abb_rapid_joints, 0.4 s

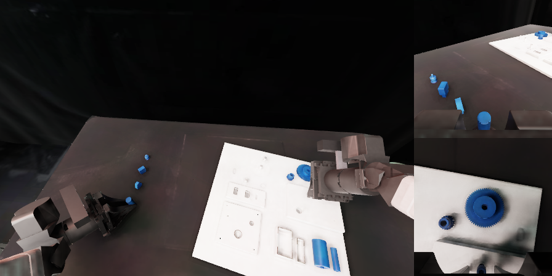R joints -3 107 75 -32 0 0, 400 -276 37, 42 -3 -90, -6 -100 0, 35. L joints 28 106 34 32 68 38, 358 274 13, 69 -69 -24, -71 -71 0, 12. Camera 192 55 550, 63 0 -78, 4 -100 2
T_ROB_R: MoveAbsJ [-3.3,107.3,74.8,-32.4,0.3,0.0], vmax, fine, tool0;
T_ROB_R: g_MoveTo 34.9;
T_ROB_L: MoveAbsJ [28.1,105.8,34.0,31.6,68.3,37.9], vmax, fine, tool0;
T_ROB_L: g_MoveTo 12.2;

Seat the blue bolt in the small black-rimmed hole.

T_ROB_R: g_MoveTo 0.0;
T_ROB_L: MoveAbsJ [28.1,105.9,34.0,31.7,68.3,37.9], vmax, fine, tool0;
T_ROB_L: g_MoveTo 0.0;
